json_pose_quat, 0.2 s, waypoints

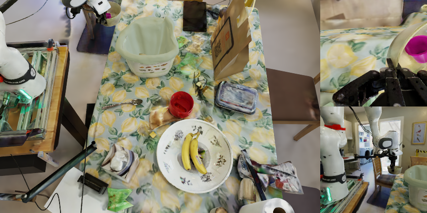R 348 338 177, 4 22 -97, 21 95 22, 5. Camera 558 -634 1072, 4 45 -89, 100 -7 1
{"arm": {"position": [0.348, 0.338, 0.177], "rotation": [0.008, 0.105, 0.988, 0.113], "gripper": 0.005}}

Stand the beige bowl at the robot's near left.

{"arm": {"position": [0.369, 0.368, 0.141], "rotation": [0.024, 0.174, 0.975, 0.135], "gripper": 0.000}}
